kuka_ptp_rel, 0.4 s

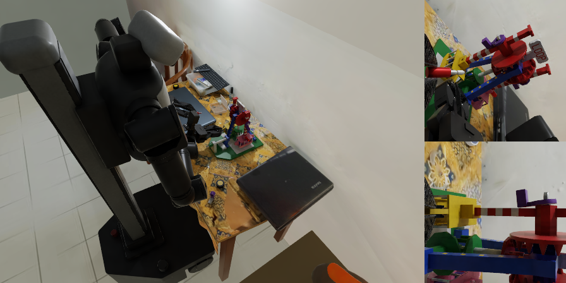R joints -13 -16 77 -100 -28 1 -71, 381 66 64, 95 6 -30, 6 -100 0, 6. L joints 12 91 -59 -133 13 -21 40, 272 163 148, 77 -59 -26, -64 -68 -36, 11. Camera -62 -707 959, 30 60 -74, 89 -45 0

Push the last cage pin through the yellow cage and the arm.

R: GRIP(0.0)
L: PTP_REL {A1 -21.59, A2 -10.41, A3 -6.27, A4 10.17, A5 -14.31, A6 11.58, A7 -17.76}
L: GRIP(0.0)
